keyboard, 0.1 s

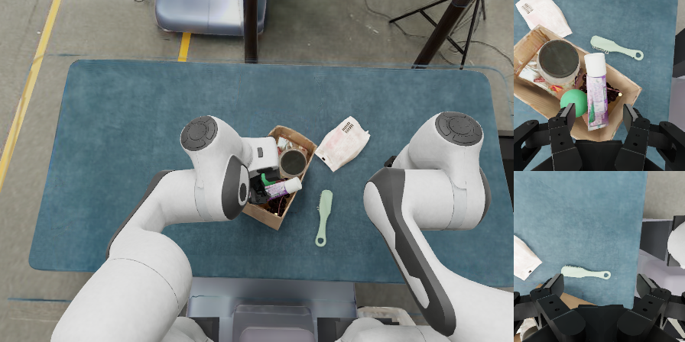R 302 857 243, -1 100 -7, -1 -7 -100, 85. L 25 904 301, 36 93 4, 10 1 -99, 56. Camera 1139, 1 94 34, 100 -1 0

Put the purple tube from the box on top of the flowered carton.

L> d3 f4 w1
